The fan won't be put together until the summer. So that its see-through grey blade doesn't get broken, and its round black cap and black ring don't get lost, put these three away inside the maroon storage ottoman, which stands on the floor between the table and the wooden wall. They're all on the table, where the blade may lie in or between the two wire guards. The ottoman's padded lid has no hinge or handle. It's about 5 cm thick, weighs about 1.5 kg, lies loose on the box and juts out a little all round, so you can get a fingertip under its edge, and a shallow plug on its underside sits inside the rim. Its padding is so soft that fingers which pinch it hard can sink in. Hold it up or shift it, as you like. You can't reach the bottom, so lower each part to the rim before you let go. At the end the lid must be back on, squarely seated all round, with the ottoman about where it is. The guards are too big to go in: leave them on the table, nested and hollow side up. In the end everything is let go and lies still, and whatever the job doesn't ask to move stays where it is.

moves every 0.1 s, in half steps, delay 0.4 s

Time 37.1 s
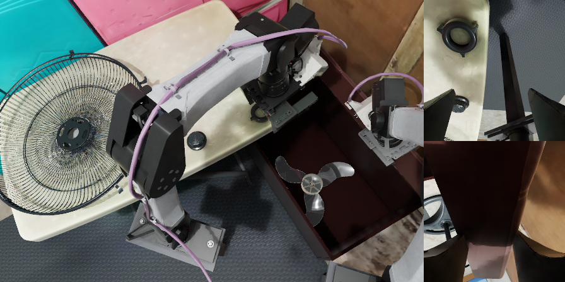C567 R589707313537592515580460544049 L505665329511599506556499417087

L490538526494502503500
L490538522495502505500
L491538516493502505500
L490540514493504505500
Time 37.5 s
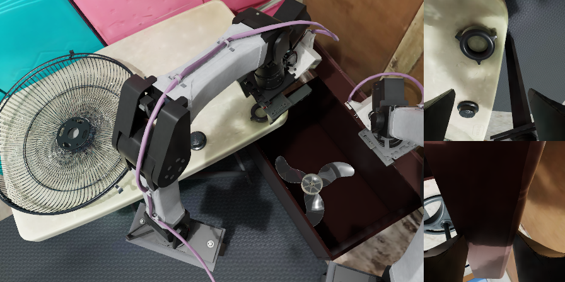C567 R589707313537592515581460544049 L504668335510599508557501418087

L488544514491504506500
L486546513491502506500
L485542507489502506500
L486538502489502506500
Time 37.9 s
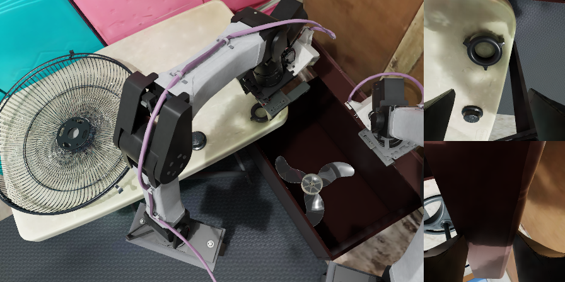C567 R589707313537592515581460544049 L504669338511599510557502418087

L490534500491504506500
L490534500491504506500
L490534500491502506500
L490532500491502506500
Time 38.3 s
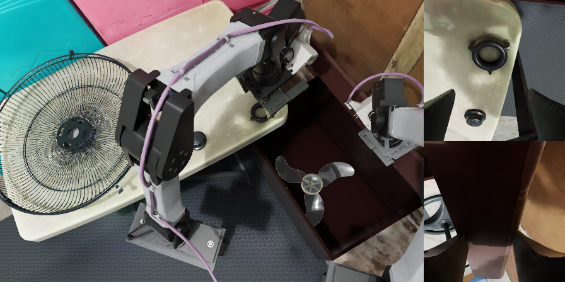C567 R589707313537592515581460544049 L503671339511599510557502418087

L490532500491502506500
L490532500491502506500
L490532500491502506500
L492532501491502506500
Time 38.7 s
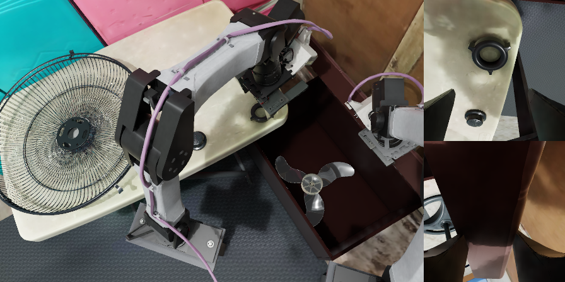C567 R589707313537592515581460544049 L503671339511599510557502418087

L492528499491502506500
L496518499494502503500
L498508500
L498508500
L498508500
L498508500
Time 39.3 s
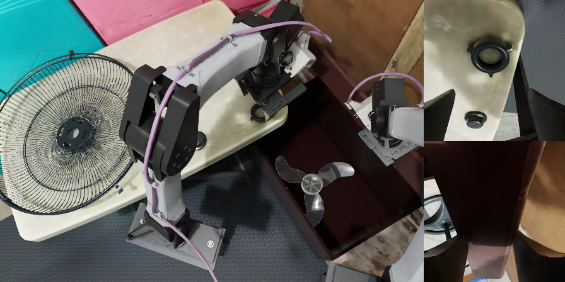C567 R589707313537592515581460544049 L502674339509599507556501417087

L498508500
L498508500
L498508500
L498506498
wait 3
L502510498498500498487
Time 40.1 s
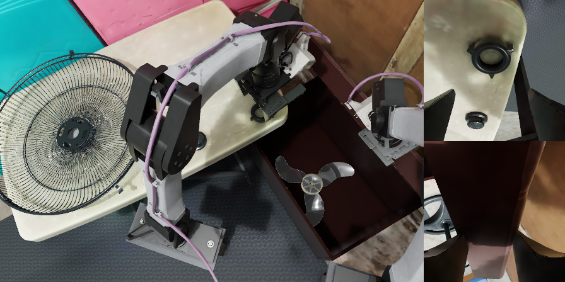C567 R589707313537592515581460544049 L502675339508599507556501417087

L500520498498500498487
L500544500498500498492
L500562498
L497566494
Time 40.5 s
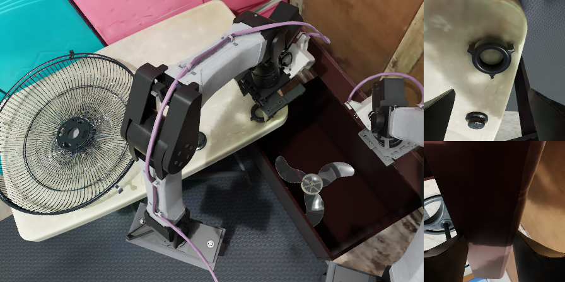C567 R589707313537592515581460544049 L502675339508599507556501417082

L497562492
L501542496
L501526496
L501516496498500500460
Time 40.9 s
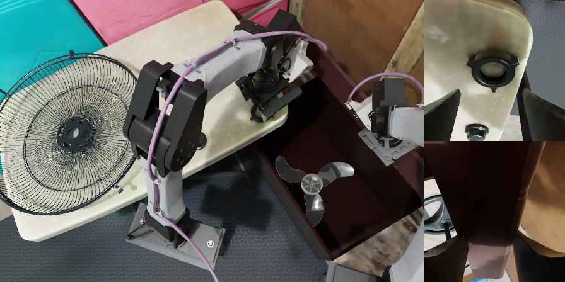C567 R589707313537592515580460544049 L502684340509599507556501417074

L501516496498500500460
L497516494498500502460
L497516494498500502460
L497516494499500504460
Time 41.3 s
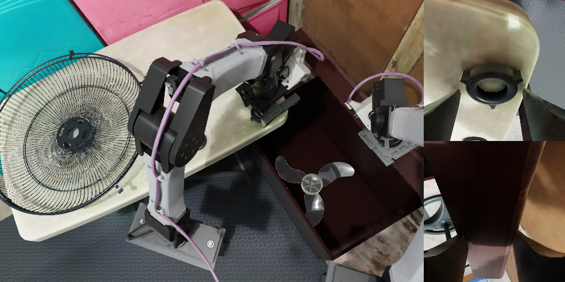C567 R589707313537592515580460544049 L502688340509599506556500417066

L497516492499500504460
L497514494
L497514494
L497512494
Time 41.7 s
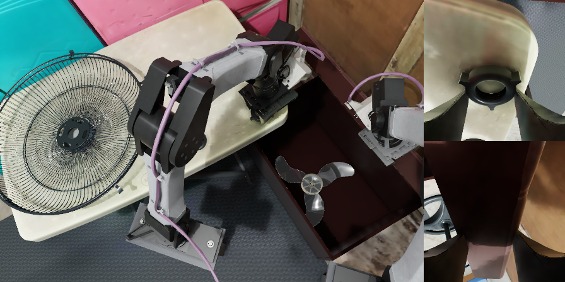C567 R589707313537592515580460544049 L502688340510599507556500417054

L497512494
L497506494
L497500494
L500476490
L504450485
L511410484
L525374492508498497490
L535372502515498491490
L536386506518498487490
L525422506516498489490
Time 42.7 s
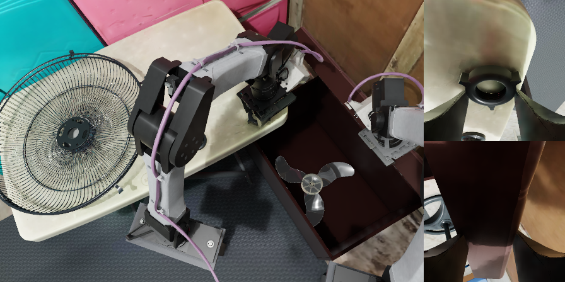C567 R589707313537592515580460544049 L499686336505600500556497417054

L517448503511498494490
L515458504509498494490
L515460505511498494490
L515462505511498494490
